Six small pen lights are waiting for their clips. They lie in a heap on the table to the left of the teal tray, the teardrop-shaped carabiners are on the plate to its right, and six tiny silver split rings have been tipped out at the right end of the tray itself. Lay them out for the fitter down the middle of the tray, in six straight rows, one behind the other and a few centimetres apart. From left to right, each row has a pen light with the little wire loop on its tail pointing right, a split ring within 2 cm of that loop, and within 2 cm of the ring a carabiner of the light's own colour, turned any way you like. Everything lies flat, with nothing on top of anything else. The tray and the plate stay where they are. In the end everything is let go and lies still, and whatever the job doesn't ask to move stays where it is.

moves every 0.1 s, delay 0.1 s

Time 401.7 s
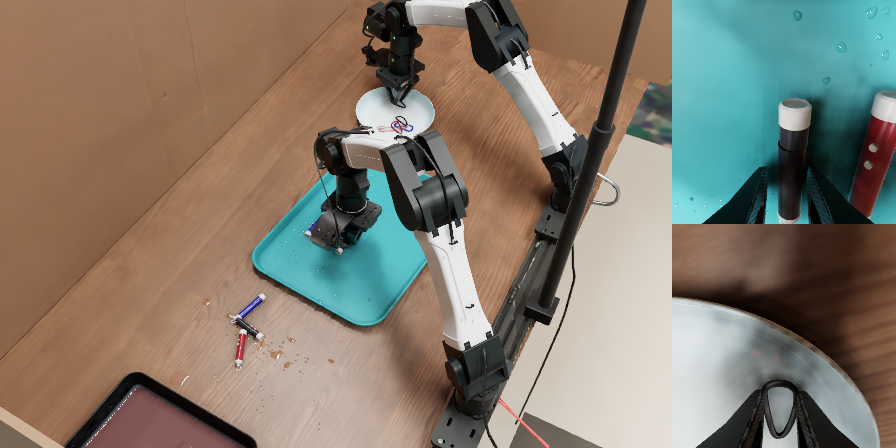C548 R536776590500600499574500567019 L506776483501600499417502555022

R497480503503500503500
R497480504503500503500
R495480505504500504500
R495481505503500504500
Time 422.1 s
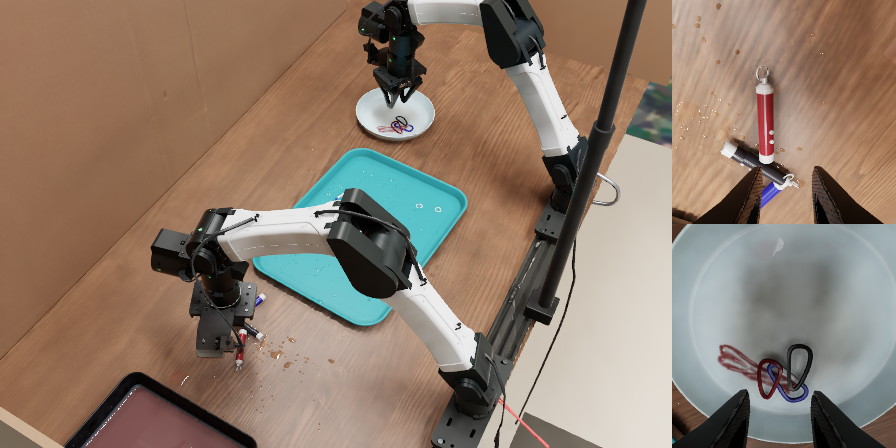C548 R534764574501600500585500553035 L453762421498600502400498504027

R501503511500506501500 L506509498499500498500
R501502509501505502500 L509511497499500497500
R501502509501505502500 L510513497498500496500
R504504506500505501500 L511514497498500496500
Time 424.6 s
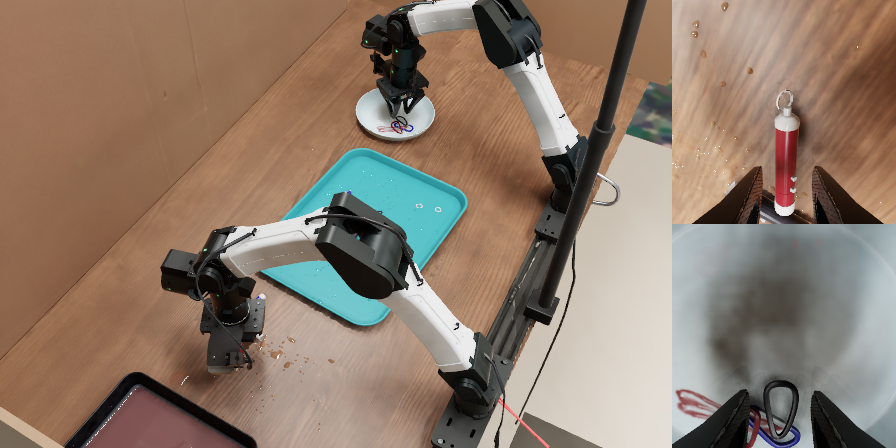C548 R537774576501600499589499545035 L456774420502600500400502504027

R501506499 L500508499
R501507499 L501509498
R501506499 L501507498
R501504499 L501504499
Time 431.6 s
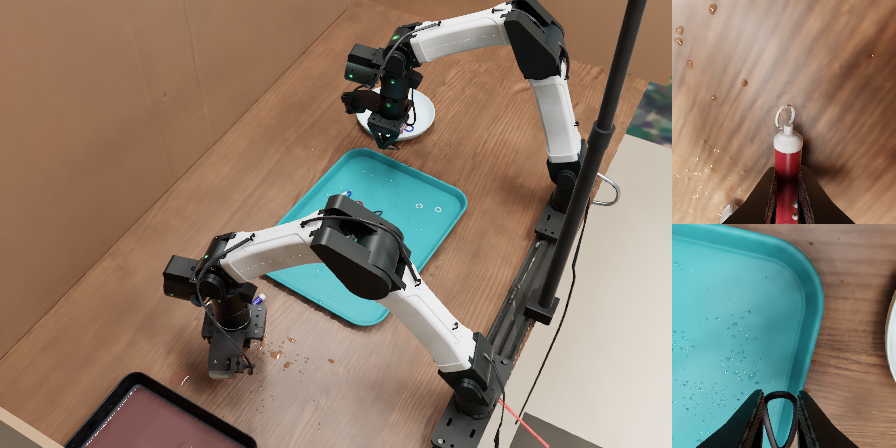C548 R524760532493600502536500593019 L457777420502600500400502505012

R502504469501487499500
R502505466501485498500
R501505458501483498500
R502505467501486498500
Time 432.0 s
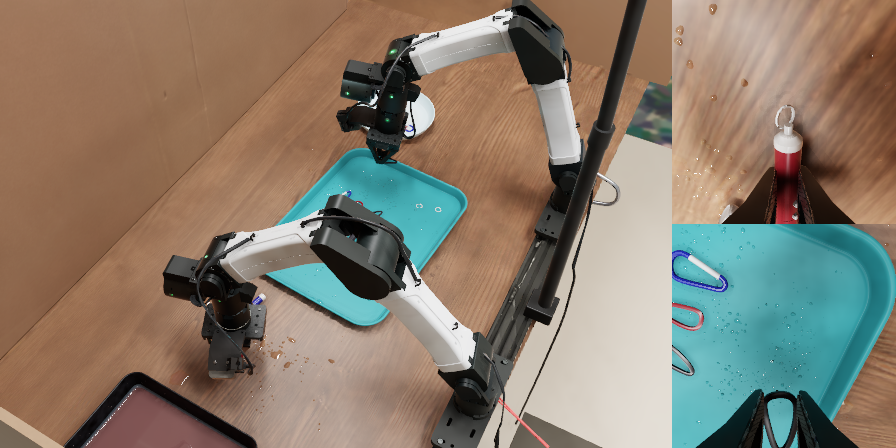C548 R522760520493600501522500598019 L457777420502600500400502505012

R504505468501486498500
R504504466501485498500
R503505459501483498500
R503507455501478497500
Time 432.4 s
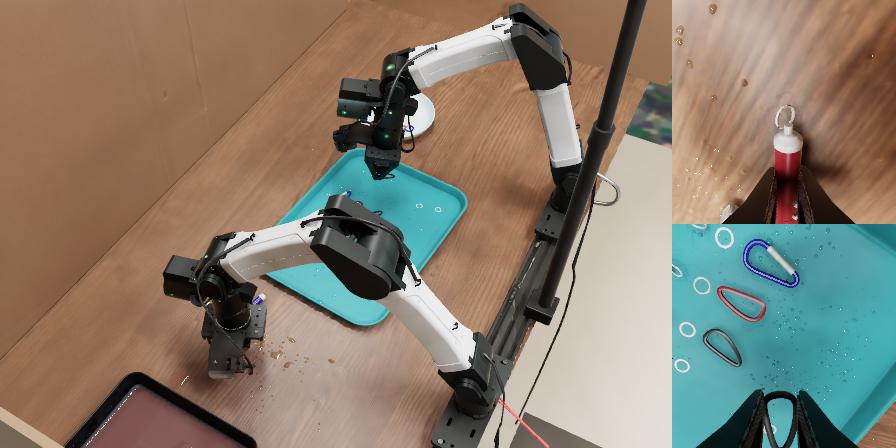C548 R520760509493600500507500600019 L457777420502600500400502505012

R503510456501476496500
R503510471501482496500
R502515480501481496500
R501522484502478495500
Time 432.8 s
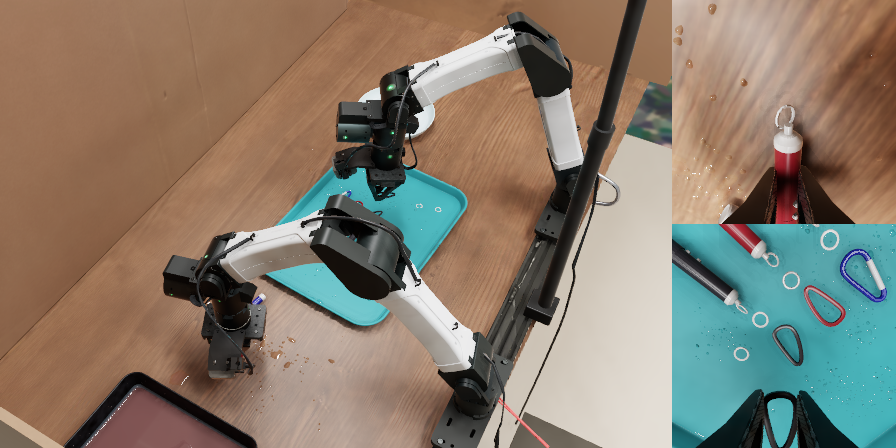C548 R520760498493600500487499599019 L456777420502600500400502505012

R504531488502476494500
R506534492502478494500
R508533497502481495500
R513533499502484494500
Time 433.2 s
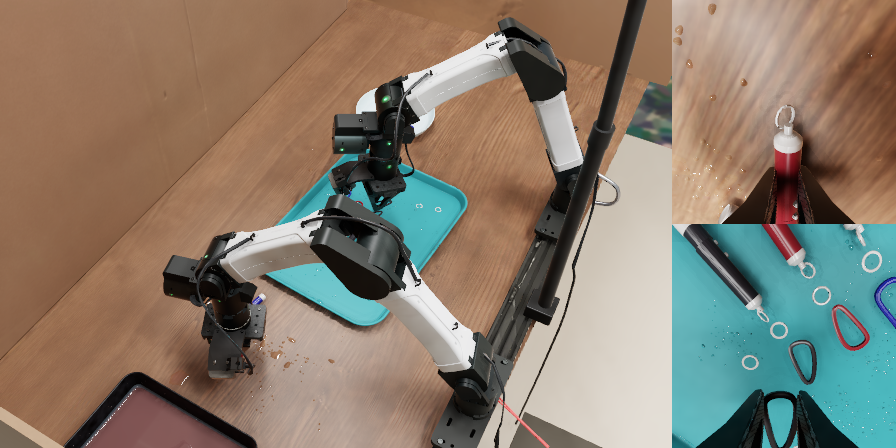C548 R518764496493600499468498595019 L456777420502600500400502505012

R516532499502487492500
R516530499502490492500
R516528499502492493500
R516528499501493493500
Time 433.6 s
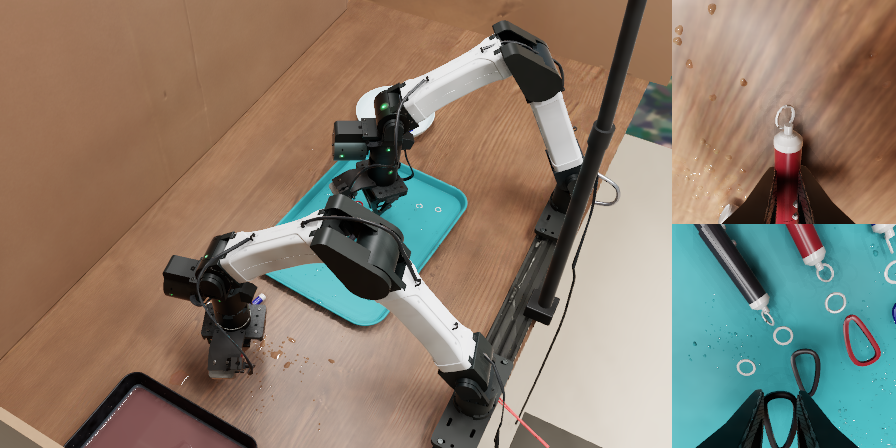C548 R519768496495600500460498592019 L456777420502600500400502505012

R517528499501493492500
R517528499501494492500
R516527499501495493500
R515524499501496493500
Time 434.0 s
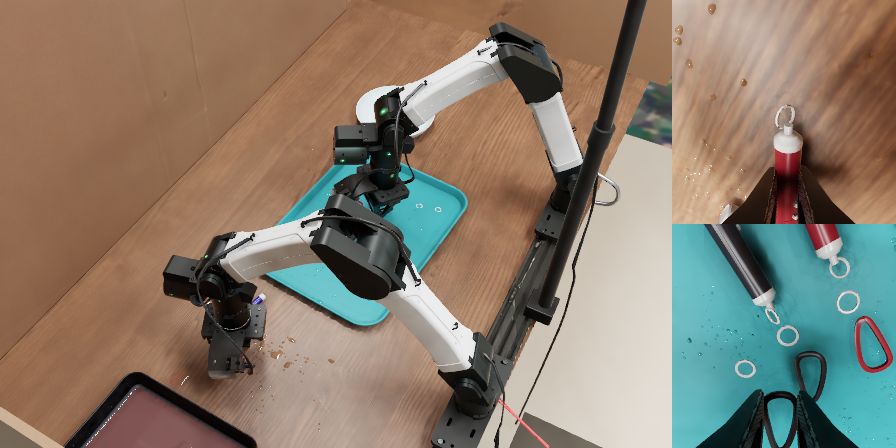C548 R520771496496600500456499590019 L456777420502600500400502505012

R514521499501497494500
R514520499501497494500
R514519499501497494500
R514519499501497494500
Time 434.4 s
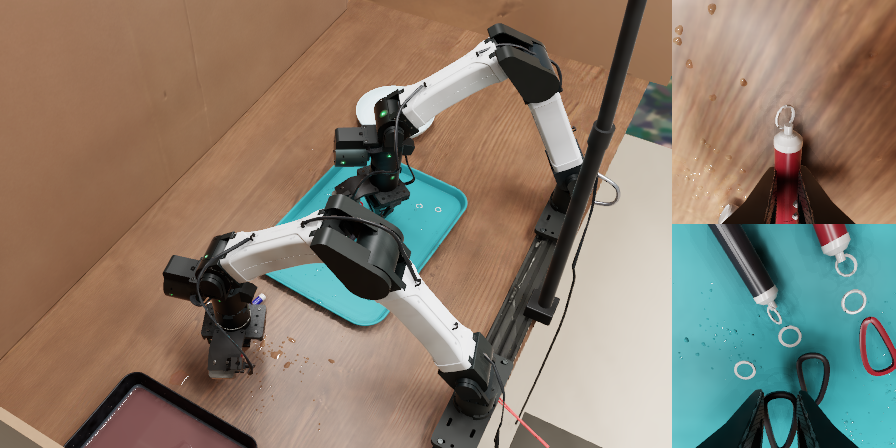C548 R521772496497600500455499589019 L456777420502600500400502505012

R511516499501498495500
R506509498501499497500
R502503499
hold
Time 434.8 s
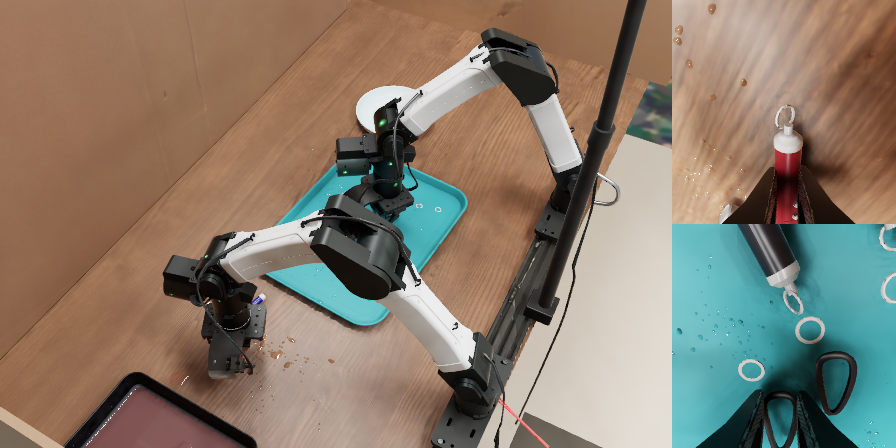C548 R524776495502600500454501589019 L456777420502600500400502505012

hold
hold
R500500500500500500514
R500500500500500500511
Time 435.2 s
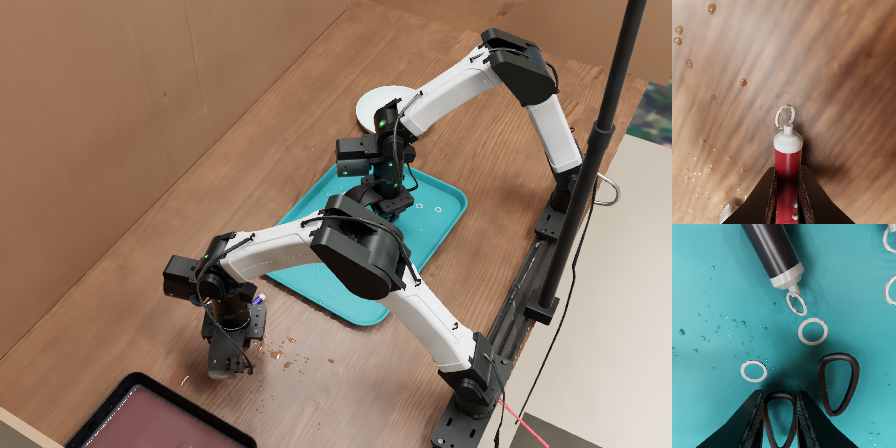C548 R524776495502600500454501589024 L456777420502600500400502505012

R500500500500500500506
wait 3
R492480500500500504500
R484459499500500508500
R488455503500503509500
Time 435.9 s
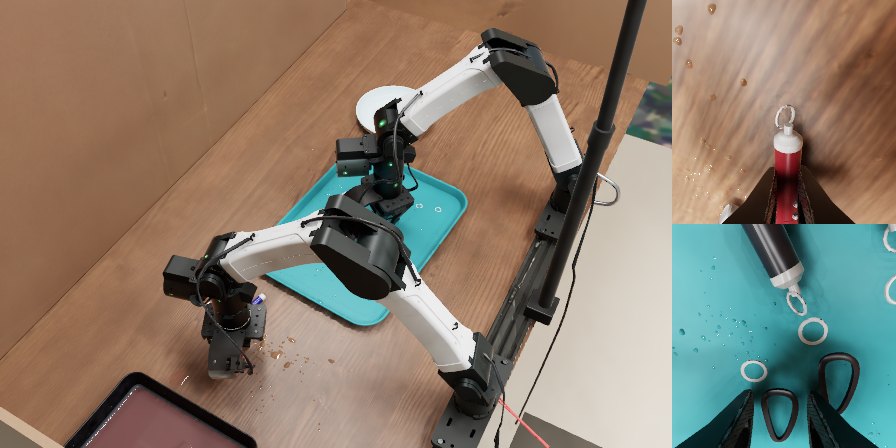C548 R525775495504600500454502589031 L456777420502600500400502505012

R490453506499505511500
R505462515499509509500
R518474522500512506500
R522484523500512504500
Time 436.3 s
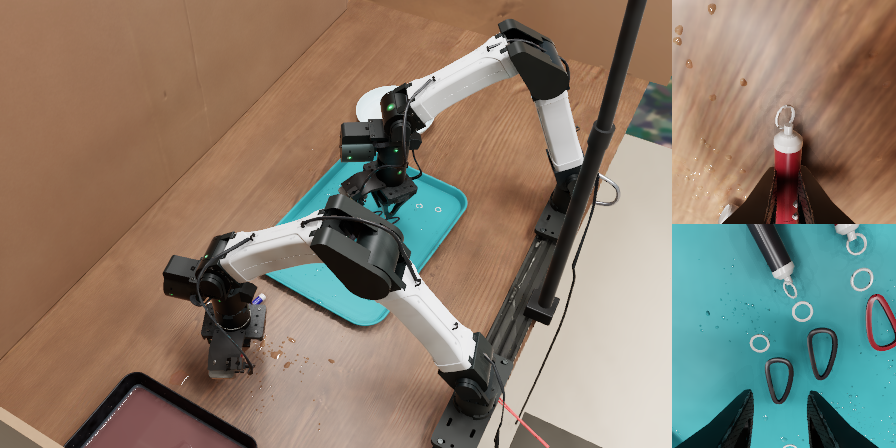C548 R527766497498600500456499590031 L456777420502600500400502505012

R525489525500513503500
R526489526500513504500
R523487525500513504500
R516490520500514505500
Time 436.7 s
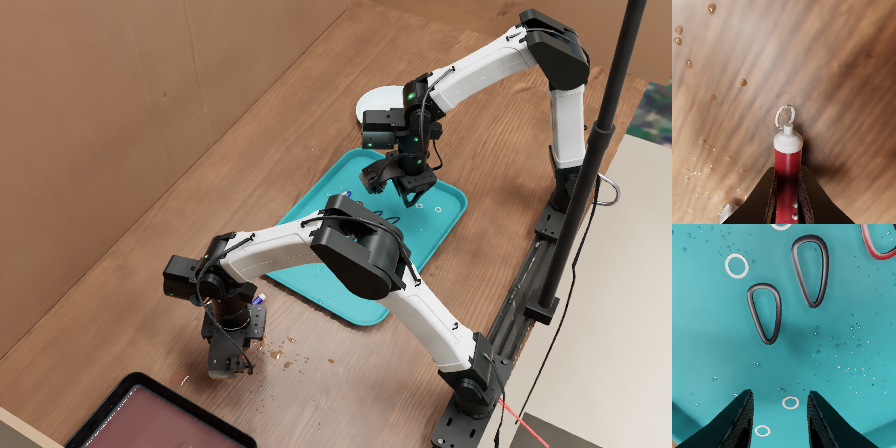C548 R537767504499600500467500594031 L456777420502600500400502505012

R511494516500515505500
R508505512499516503500
R504511509499515502500
R502513505499514502500
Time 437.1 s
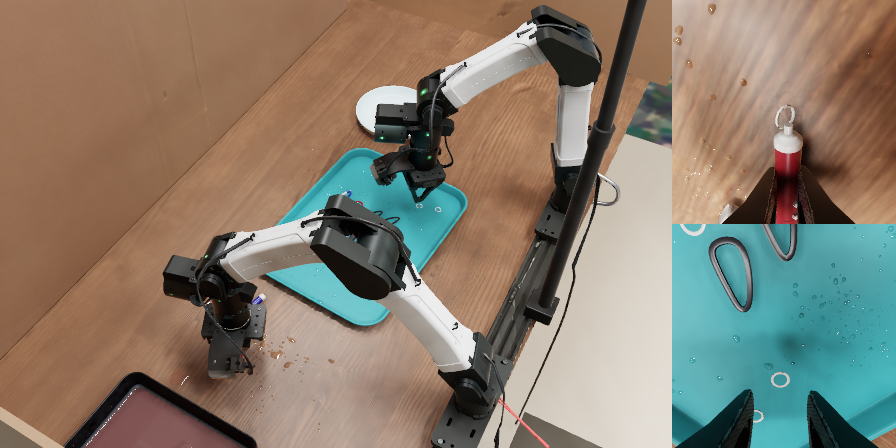C548 R540769507497600500477499597031 L456777420502600500400502505012

R502509504500511500500
R505510504500509498500
R506510503499508498500
R507510502499507498500
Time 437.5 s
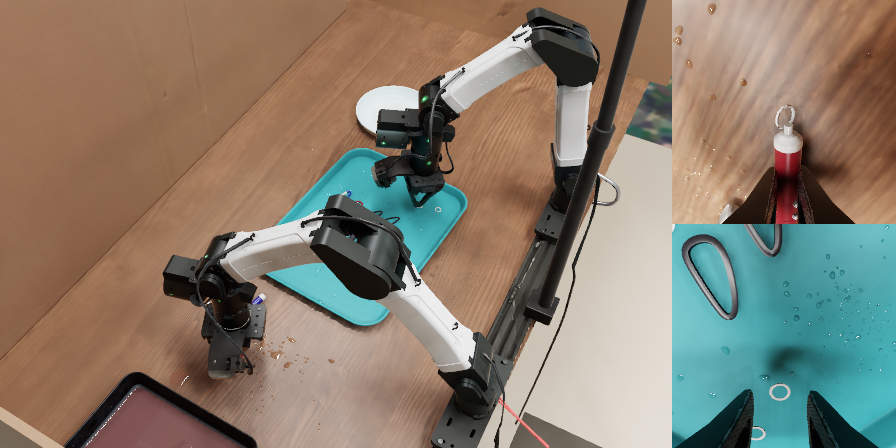C548 R541773507497600500484499599031 L456777420502600500400502505012

R506508502499506498500
R504507502500506498500
R504506501500506498500
R504507501500506498500
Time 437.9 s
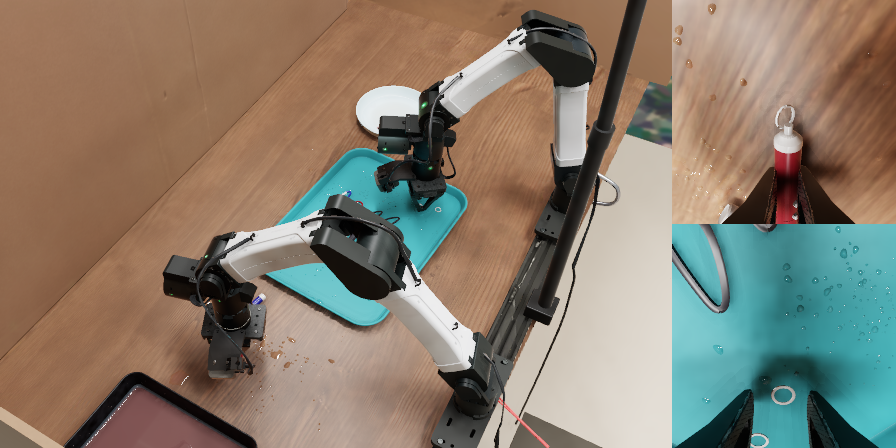C548 R543776507500600500487500599031 L456777420502600500400502505012

R504506501500505498500
R503505502500504499500
R503505502500504499500
R503505502500504499500
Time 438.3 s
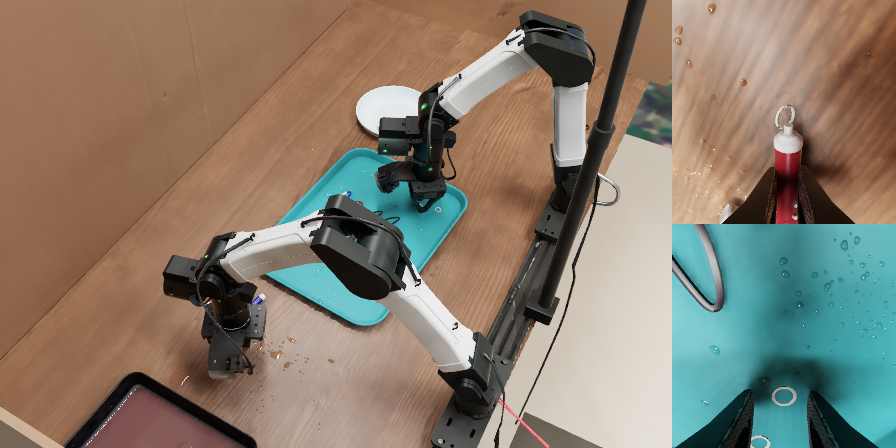C548 R543776507501600500489500599031 L456777420502600500400502505012

R503505502500504499500
R504505502500503499500
R504505502500503499500
R504505502500503499500
R504505502500503499500
R503503502500503499500
R504502502500503499500
R503502502500503499494
R503502502500503499494
R503502503500503499487
R503502504501503499487
R503502505502503499489
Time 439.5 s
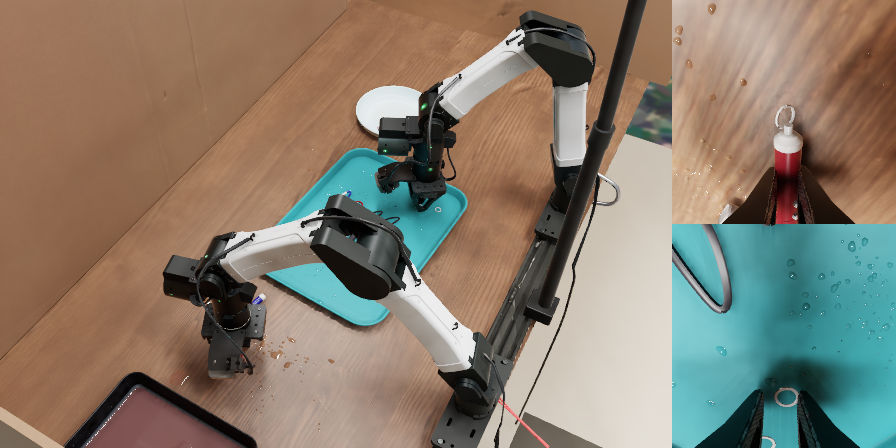C548 R543776506500600498489502599014 L456777420502600500400502505012

R503502505502503498494
R503502506503502498500
R503502506503502499500
R503502506503502499500
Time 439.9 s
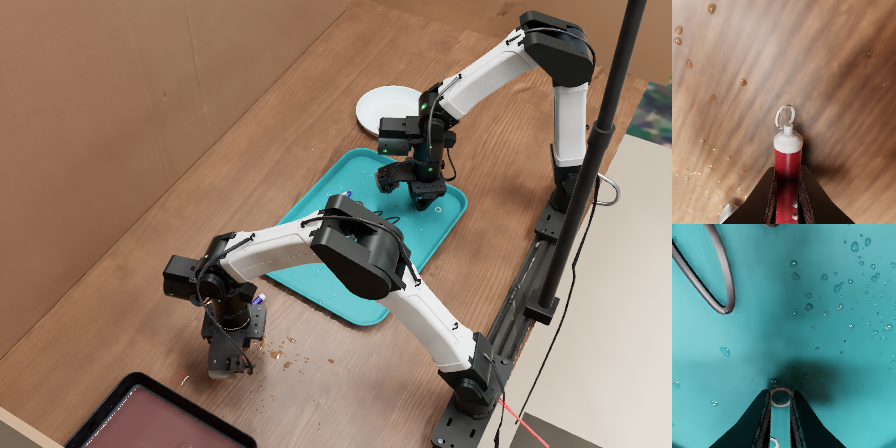C548 R543776506500600497490503599012 L456777420502600500400502505012

R503502505503502498505
R503502505502501498500
R503502506502501499500
R503502505
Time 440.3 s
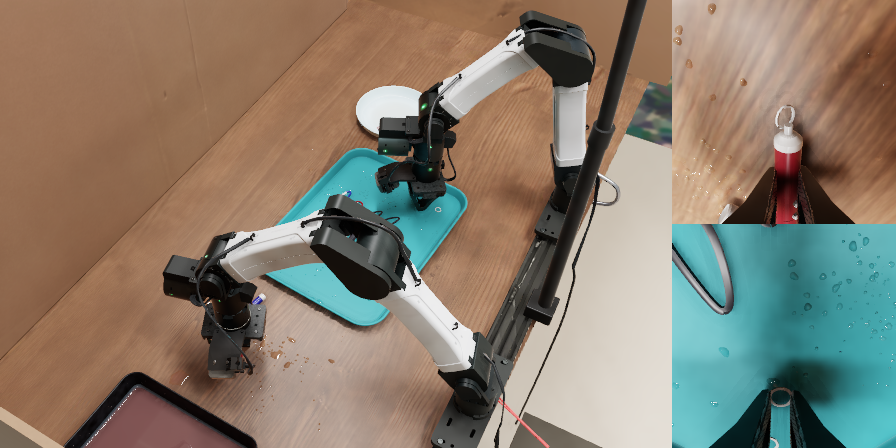C548 R543776506500600497491503600012 L456777420502600500400502505012

R503502505502501498500
R503502505502501498500
R503502505502501499500
R503502505
R494483506503501503500 L493480502502500504500
R485464507503501507500 L485461505503500508500
R481460501503504507500 L486447504502508508500
R472458493501506511500 L491441503502517507500
R469469480500510509500 L496451502501522505495
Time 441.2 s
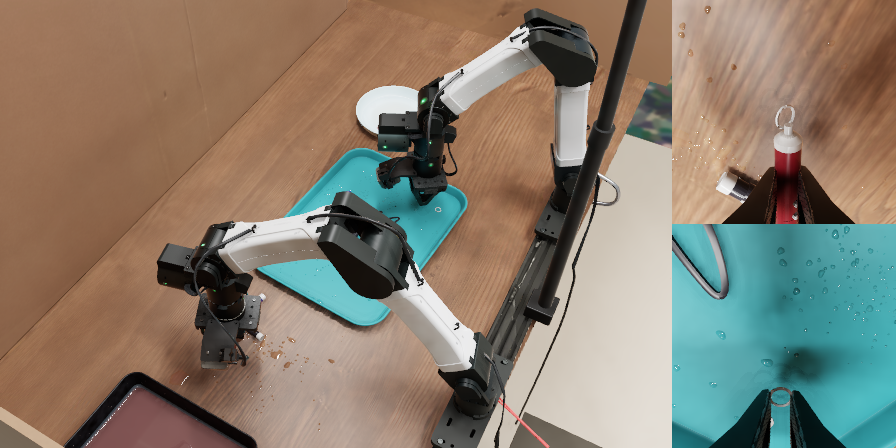C548 R542771507501600501493500600012 L453766421498600501401498510012

R471480467498512506500 L498465501500525504504
R474486469498512505500 L500479501500520502500
R476493468498513502500 L501487500500520502500
R476495465498513501500 L500489501500519502500
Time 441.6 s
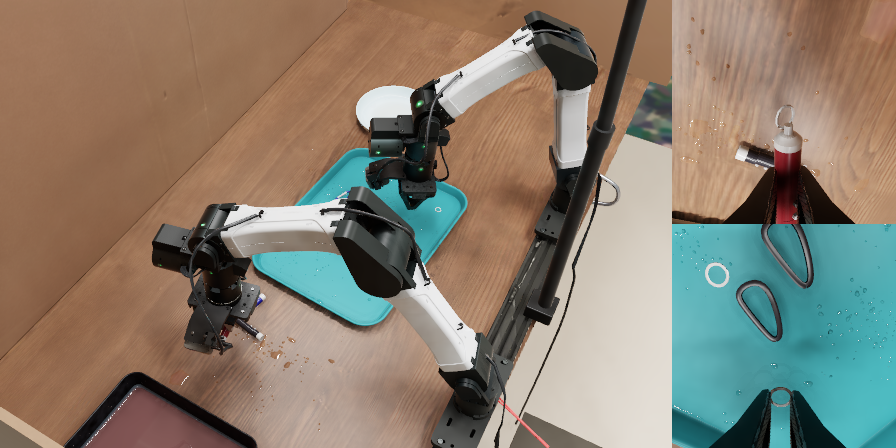C548 R537769498499600501501499600012 L453759421497600501405497531012

R473494462498513502500 L500490501500519502500
R474492463498515503500 L500490501499534502500
R475491466497517503500 L500490500498548503500
R481498476498518503500 L500490500498560503500
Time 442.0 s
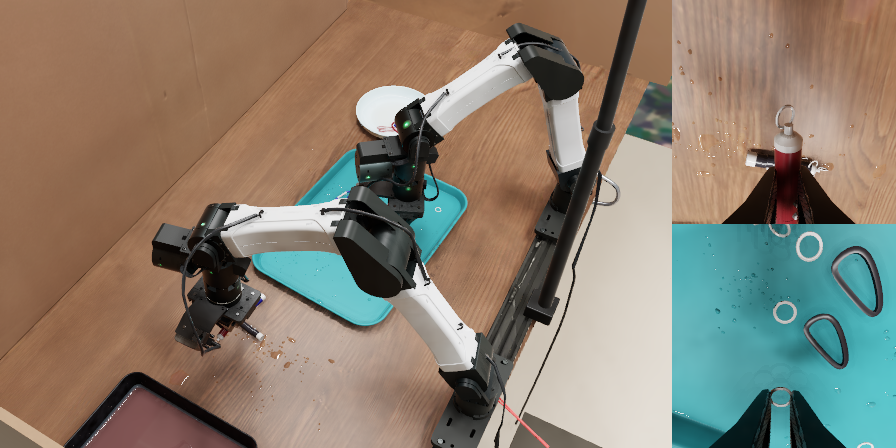C548 R531770486500600501512499599012 L453759421497600501418497557012

R487507484498519502500 L500490500497566503500
R497513493498517500500 L500490500497569503500
R502516496499514499500 L500490500497570503500
R505510497499509498500 L500490500498559503500
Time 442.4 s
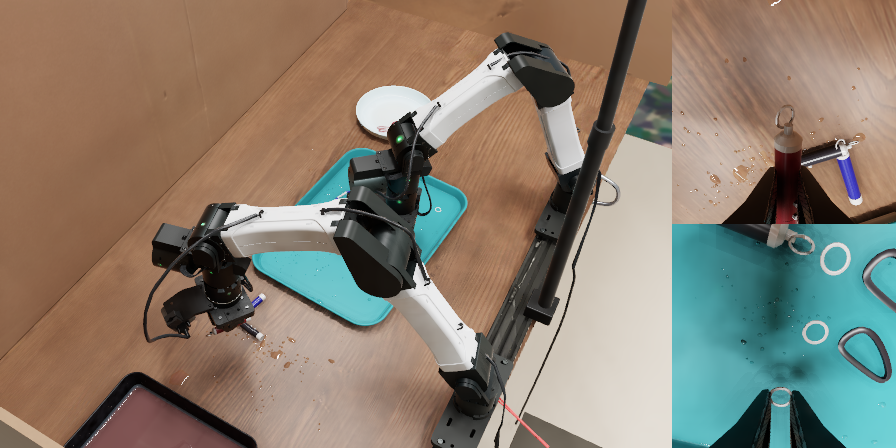C548 R530774484500600501528499596012 L453759421497600501470498595012

R504505497499506498500 L500490501498548503500
R500500496499503500500 L504490504499539502500
R499499496 L508490507499534502500
R499499496499501500514 L516491514500532502500
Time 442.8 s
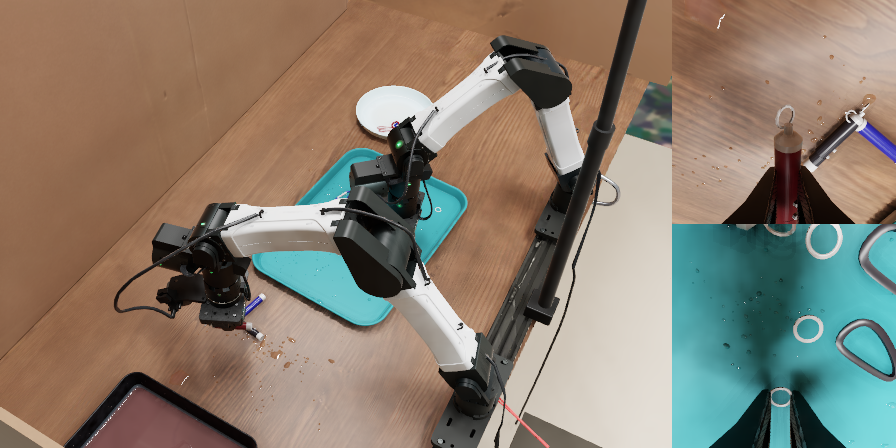C548 R531776484502600501532498595012 L453759422496600501513500599012

R499499496499501500511 L524492518500531502500
R494485494497501503506 L528495519500528501500
R488471492497500506500 L528497519500524501500
R482457491496500509500 L528498518500521500500
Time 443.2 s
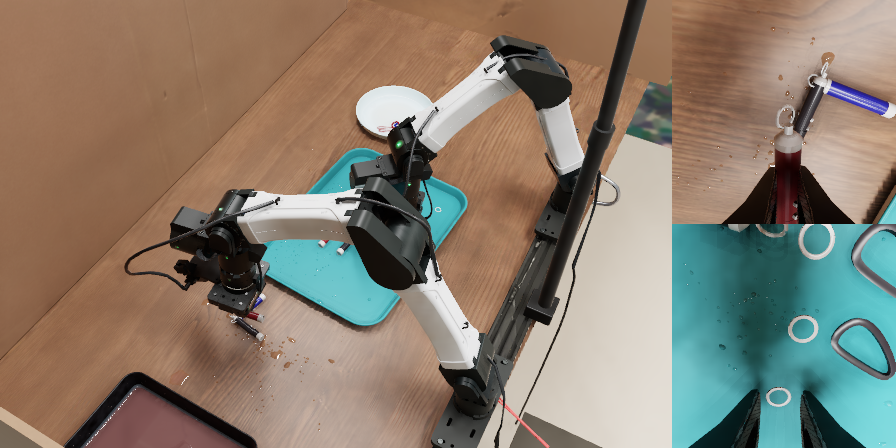C548 R531776484503600502533497594023 L460757429496600502542500591012

R480447495496502510500 L532498521500521500500
R482441499496505510500 L534498524500522501500
R485450501496506509500 L528498519500518501500
R488463514497509509504 L529499519500518501500
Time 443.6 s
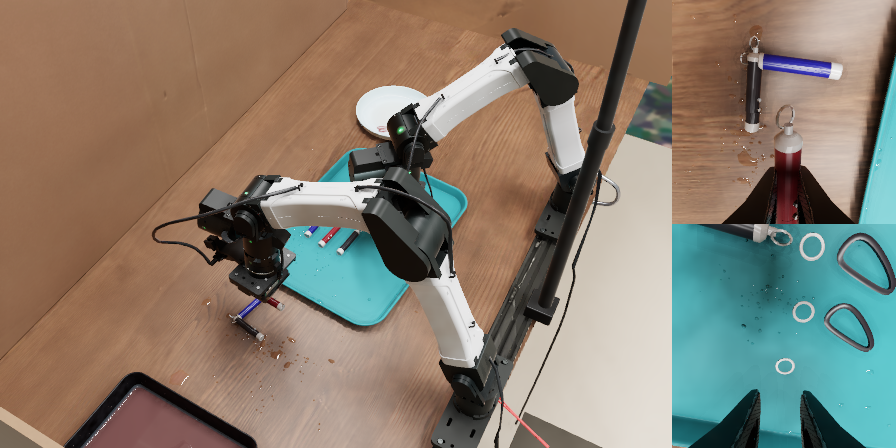C548 R530767483501600501534498594023 L469757436496600502559501581012

R491472528497513507500 L530500520500519500500
R493475530498512506500 L527500515500516500500
R496479535498511505500 L526499515500516500500
R498482537499510505500 L525499514500515500500
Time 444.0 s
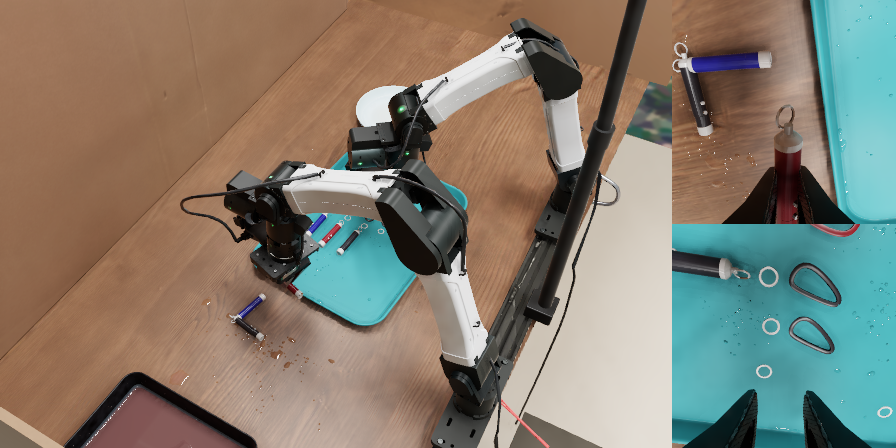C548 R528762491498600500546501589027 L478757443496600502575501566012

R501483544499511504500 L528500517500517500500
R502484532499508504500 L521500511500512501500
R502485532499506504500 L521500510500512501500
R502485535499506504500 L522500511500513500500
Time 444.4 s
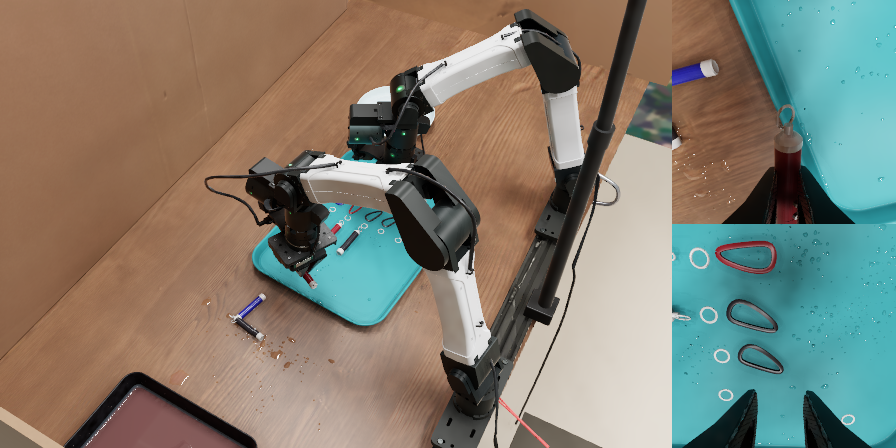C548 R528762503498600501556501583027 L485757449496600503584502554012

R503485544500508504500 L527500515500516500500
R502485532500505504500 L521500511500512500500
R502487531500505503500 L521500510501512500500
R502489535500506503500 L523500512501513500500
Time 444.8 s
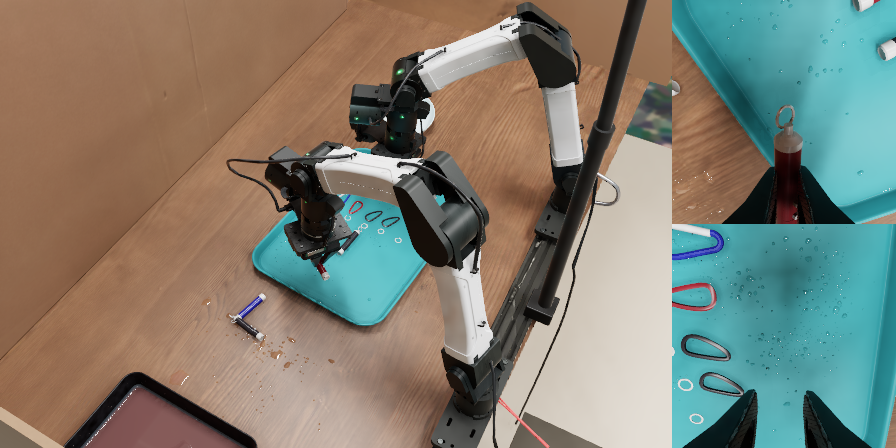C548 R529762514498600501564501577027 L491757455497600503591502541012

R502490544500508502500 L528500515500515500500
R501490533500505502500 L522500511500512500500
R498492533500505502500 L521501509500512500500
R496494537500506502500 L522501510500513500500
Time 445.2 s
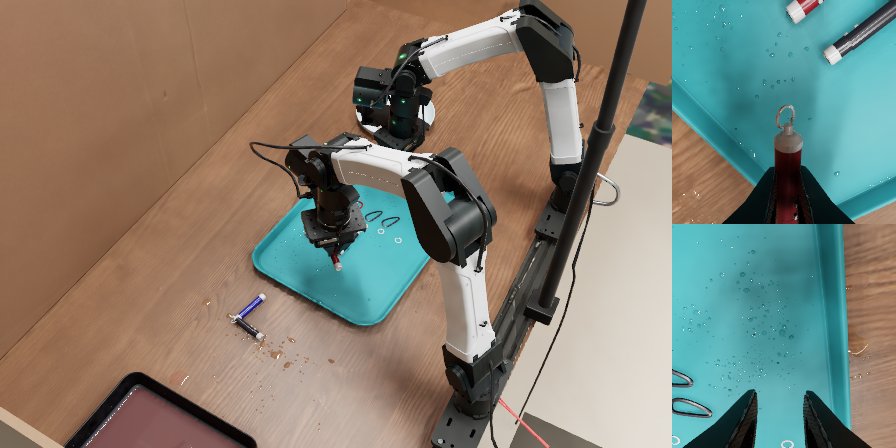C548 R531762525498600501571500571027 L498756460497600503596502527012

R498495546500508502500 L527500514500515500500
R498494535500505502500 L521500510501511500500
R497491534500505502500 L520502509500511500500
R496490538500506502500 L522504511499513499500
